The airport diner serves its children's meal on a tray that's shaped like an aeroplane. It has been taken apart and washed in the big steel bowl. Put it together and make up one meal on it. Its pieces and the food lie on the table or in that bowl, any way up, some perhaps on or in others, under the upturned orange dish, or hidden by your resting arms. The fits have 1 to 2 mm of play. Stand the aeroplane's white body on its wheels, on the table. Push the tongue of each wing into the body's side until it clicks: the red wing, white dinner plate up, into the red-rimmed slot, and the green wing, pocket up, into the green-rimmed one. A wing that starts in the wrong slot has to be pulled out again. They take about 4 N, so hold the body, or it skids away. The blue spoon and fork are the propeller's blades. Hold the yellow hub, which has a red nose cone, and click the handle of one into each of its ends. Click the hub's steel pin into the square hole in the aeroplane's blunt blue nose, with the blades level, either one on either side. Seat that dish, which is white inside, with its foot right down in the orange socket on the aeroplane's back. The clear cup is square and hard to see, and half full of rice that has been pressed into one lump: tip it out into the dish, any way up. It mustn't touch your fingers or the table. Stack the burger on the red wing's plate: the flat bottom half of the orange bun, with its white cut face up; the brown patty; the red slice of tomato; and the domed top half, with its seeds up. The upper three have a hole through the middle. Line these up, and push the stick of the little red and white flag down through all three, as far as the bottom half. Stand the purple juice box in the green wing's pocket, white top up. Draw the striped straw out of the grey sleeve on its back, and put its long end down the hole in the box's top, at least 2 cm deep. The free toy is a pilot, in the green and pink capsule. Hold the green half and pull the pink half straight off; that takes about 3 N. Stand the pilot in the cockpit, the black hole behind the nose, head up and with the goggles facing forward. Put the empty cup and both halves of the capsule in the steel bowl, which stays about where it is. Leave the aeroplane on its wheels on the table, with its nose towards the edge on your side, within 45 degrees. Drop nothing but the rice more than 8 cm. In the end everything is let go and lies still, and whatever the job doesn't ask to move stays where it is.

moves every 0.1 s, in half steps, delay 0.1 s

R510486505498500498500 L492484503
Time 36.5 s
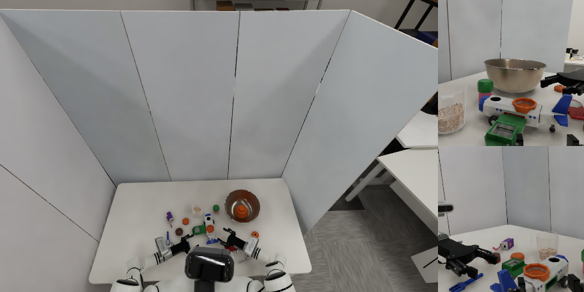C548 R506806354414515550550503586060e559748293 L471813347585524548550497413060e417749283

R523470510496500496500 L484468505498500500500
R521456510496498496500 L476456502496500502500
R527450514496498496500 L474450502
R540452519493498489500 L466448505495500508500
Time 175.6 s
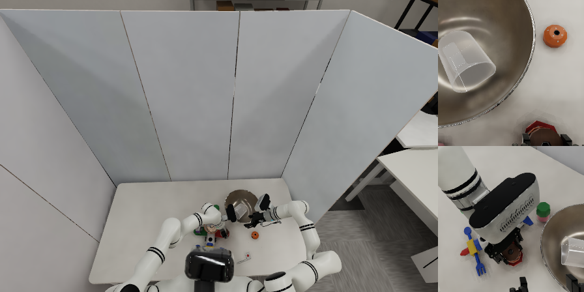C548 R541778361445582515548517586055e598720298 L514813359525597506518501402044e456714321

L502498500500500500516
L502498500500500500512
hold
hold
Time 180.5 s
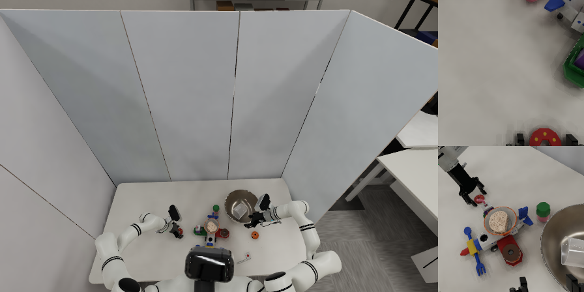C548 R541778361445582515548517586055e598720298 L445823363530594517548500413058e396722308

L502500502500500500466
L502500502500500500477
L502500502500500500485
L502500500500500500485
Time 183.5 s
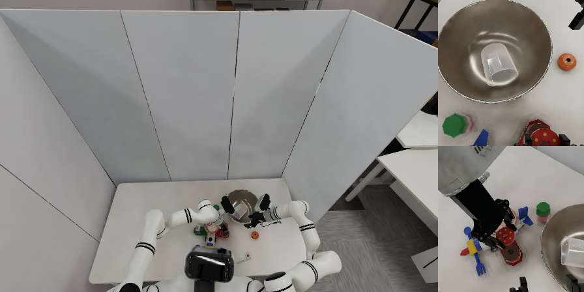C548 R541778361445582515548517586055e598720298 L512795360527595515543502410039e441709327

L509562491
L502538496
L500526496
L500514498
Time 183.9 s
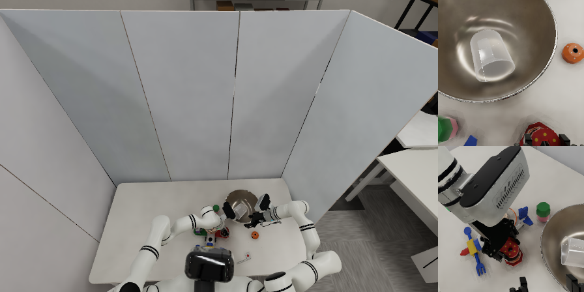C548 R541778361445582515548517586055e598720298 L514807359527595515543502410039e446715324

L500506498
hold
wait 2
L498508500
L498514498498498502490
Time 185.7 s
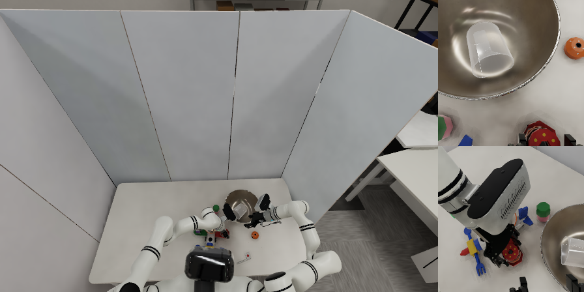C548 R541778361445582515548517586055e598720298 L514810359526596514543502410053e448716323

hold
hold
hold
R510524497499498490500 L498486500
R522546496496494478500 L496472500
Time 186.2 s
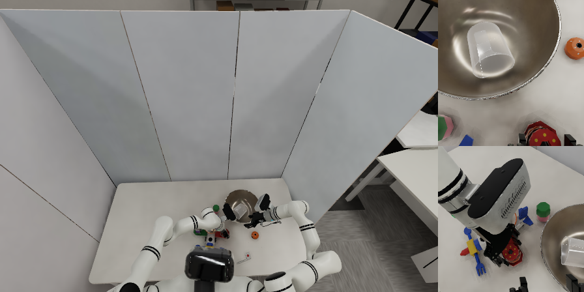C548 R542779361446583514548516586055e598720299 L514810359526596514543502410053e447715323

R530564495495490466500 L496458500
R534572499495488460500 L496452500
R534564499495486460500 L494450503
R534554499495486460500 L490452501
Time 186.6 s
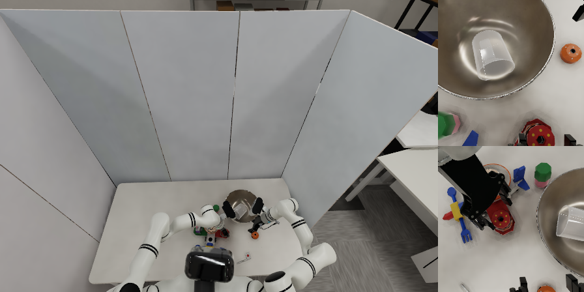C548 R549793359468594507545509589055e595720304 L513802359526596514543502410053e443711326

R532550499495488462500 L461456493502498496500
R528548500495490466500 L433460486501496492500
R518552500498492474500 L394472487501494490500
R512558499498494482500 L380476486501490488500
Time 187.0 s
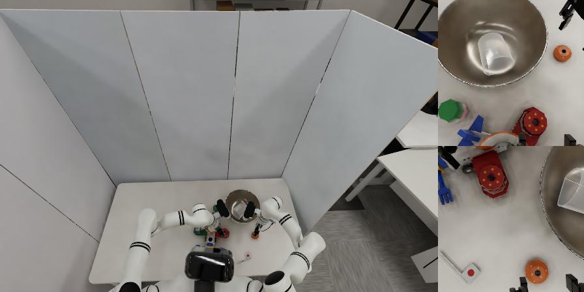C548 R556804358493600501539501592055e589720311 L505793356530594514544500410053e429708327

R506546499497496490500 L374480483501488488500
R502532502497496492500 L376478483503490488500
R500516502 L378476481503490488500
R498504500 L376478481501488488500
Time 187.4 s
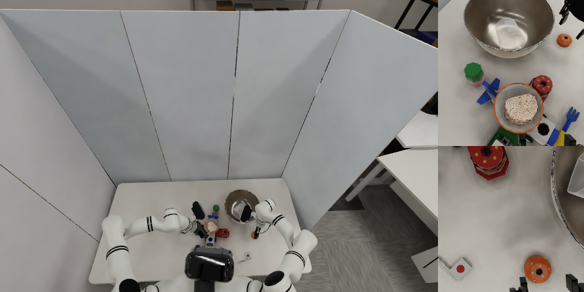C548 R558812358501600500537500593055e584723313 L484788351537591517548497412053e403707321

L378478479499488488500
L377478477499488488500e401482382
L377478475501488488500e417480373
L377482469497488488500
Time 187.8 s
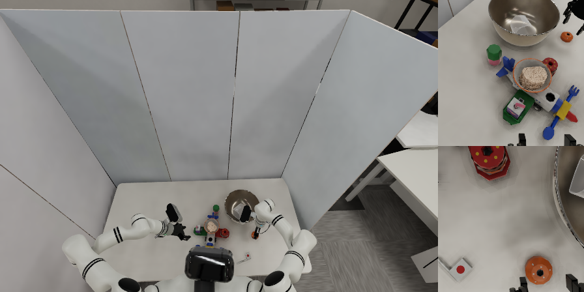C548 R558812358501600499537500593055e584723314 L458782347546586521552493415053e379702299

L395484471497490488500
L412486480497488490500
L438492481497490494500
L457494488498494496500
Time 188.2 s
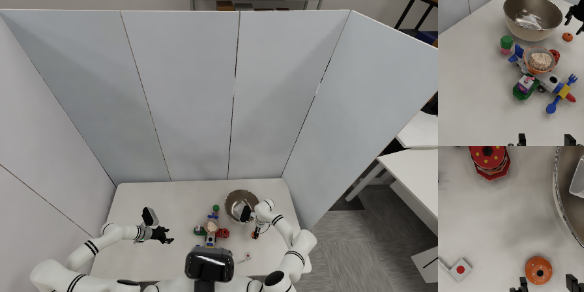C548 R558812358501600500537500593055e584723314 L441778343551583523555489417053e370697280

L479498492
L492500497
hold
hold
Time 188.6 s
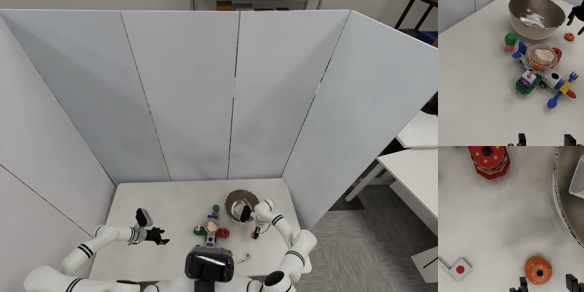C548 R558812358501600500537500593055e583723314 L435778341552582524557487419053e369696275

hold
R498522500
R496544498
R493550495
R495544494
R498532496
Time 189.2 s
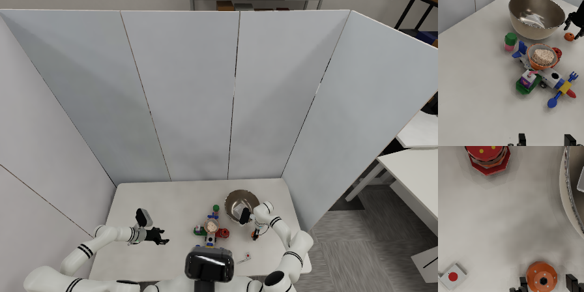C548 R558820358502600500536499593055e581726313 L435778341552582524557487419053e369696275

R498522496
R496512498
R498506498
R498504498500502502470
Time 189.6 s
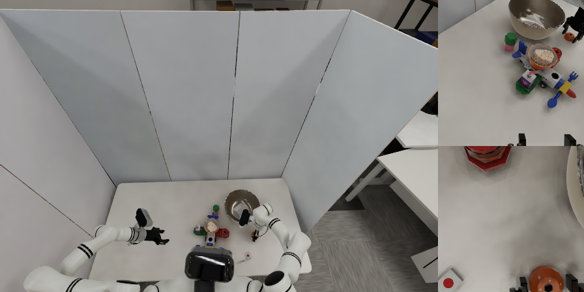C548 R558824358502600500536500593055e580727313 L435778341552582524557487419053e369696275

R498502498500502502470
R498502498500500500480
R498500498500500500484
R498500498500500500484
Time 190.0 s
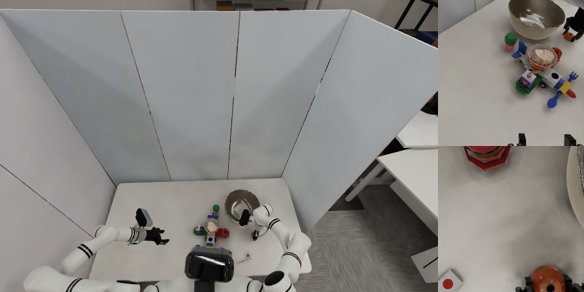C548 R558824358501600500537499593042e580727313 L435778341552582524557487419053e369696275

R500500498500500500484
hold
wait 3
R500488500
R500474500
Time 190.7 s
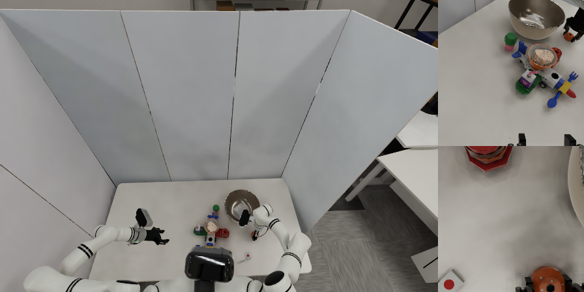C548 R557823358501600500537499593042e580727312 L435778341552582524557487419053e369696275

R500454502
R502440504
R498416504
R494398505
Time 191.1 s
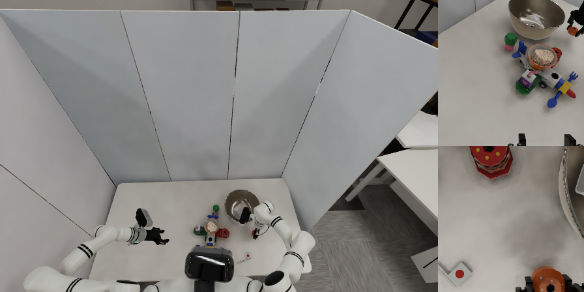C548 R557813357501600500537500593042e583724313 L435778341552582524557487419053e369696275

R460406505500498502490
R430422504500498504490
R396450505501494506490
R384474504501494506490
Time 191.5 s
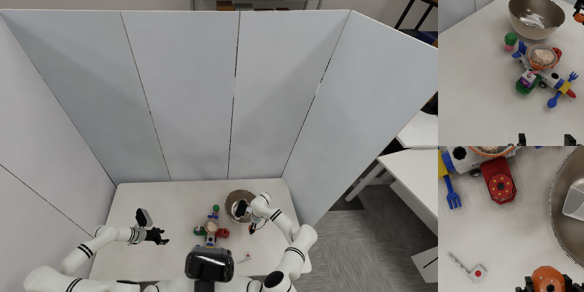C548 R547796358500600500537500593042e582718319 L435778341552582524557487419053e369696275

R376496501501494506490
R378508501501494506490
R384530500501494506490
R390546500501496506490
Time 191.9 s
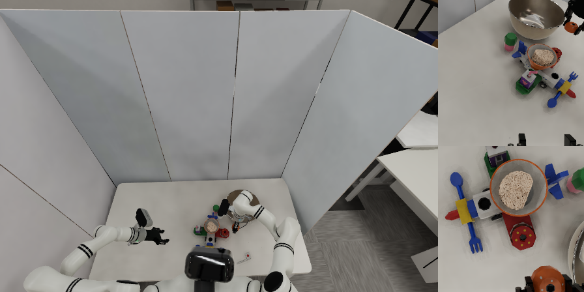C548 R524796359496600500535501594042e568719325 L435778341552582524557487419053e369696275

R431548496
R468542497
R494532501
R496524498
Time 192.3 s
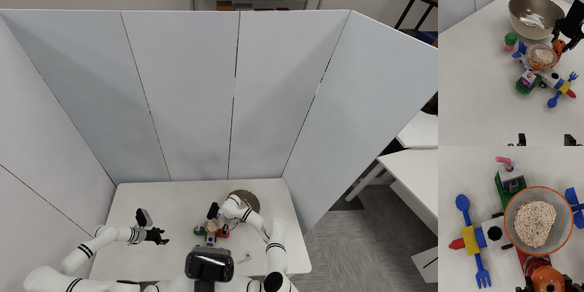C548 R512805359494600500533502594042e559723326 L435778341552582524557487419053e369696275

R498512500
R498504500
hold
hold
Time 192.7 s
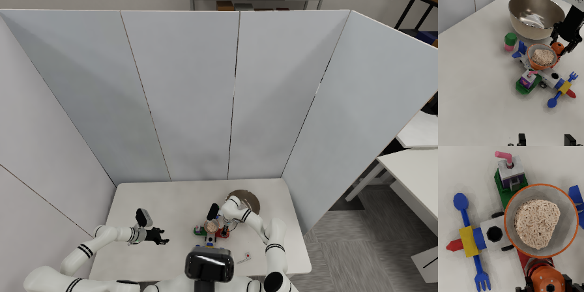C548 R512807358494600500533502594042e558724325 L435778341552582524557487419053e369696275

hold
R498508500500498498490
R500514498500498496490
R498512498
R498506500
R498502500500500500516
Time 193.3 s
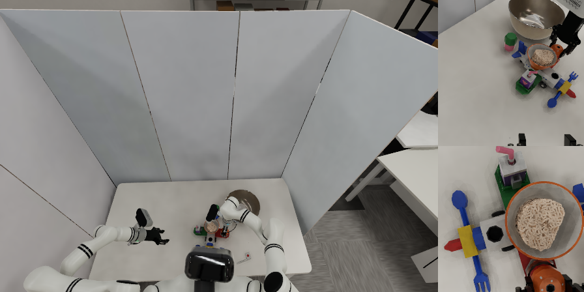C548 R512809358496600500533502594042e556724325 L435778341552582524557487419053e369696275

R500502500500500500516
R500500500500500500512
hold
hold
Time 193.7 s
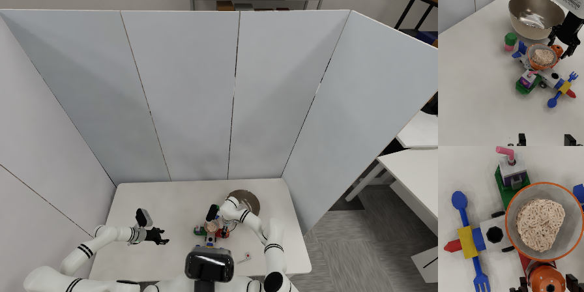C548 R512809358496600500533502594055e556724325 L435778341552582524557487419053e369696275

hold
R502488500
R502474500
R500458502
R500450502
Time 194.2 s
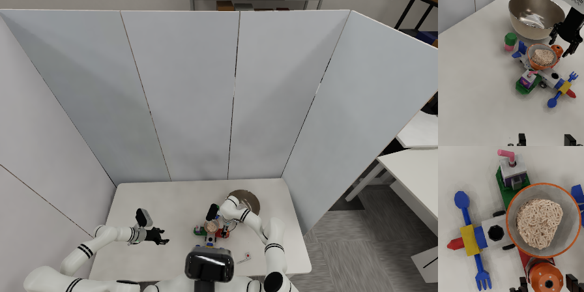C548 R512806358496600500533502594055e557723326 L435778341552582524557487419053e369696275

R506454499500502500500
R510462497500506500500
R528486479500522498481
R547506462500538498481
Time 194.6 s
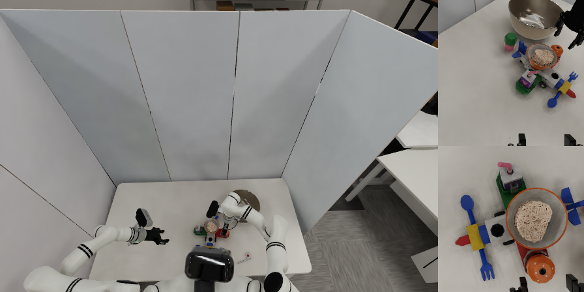C548 R514798357496600500538502593052e560721326 L435778341552582524557487419053e369696275

R564524450498544498487
R568532448498548498500
R569534444498550496500
R567534444500548496500
